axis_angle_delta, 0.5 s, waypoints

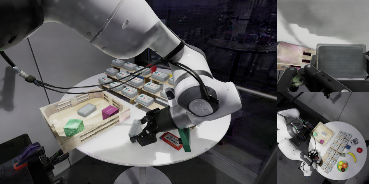R 479 -170 51, -40 70 -59, -85 -53 -5, 76. Camera 200 -490 453, 60 64 -49, 73 -69 -1

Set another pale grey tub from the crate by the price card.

position: -0.1 -1.2 -2.1; rotation: -0.70 0.67 -0.24 2.5; gripper: 3.7
